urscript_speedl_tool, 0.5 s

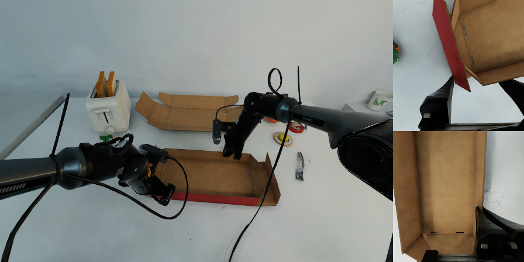R 116 457 379, -25 97 2, 7 0 100, 2. L -123 463 239, 2 98 22, 93 6 -37, 99. Camera 512, 1 68 73, 100 -2 0

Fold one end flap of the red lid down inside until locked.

speedl(in_tool([-0.005, 0.017, -0.002, 0.00, 0.00, -0.01]), a=5) # right
rq_move(255) # right
speedl(in_tool([0.005, 0.038, -0.008, 0.14, 0.04, 0.31]), a=5) # left
rq_move(59) # left
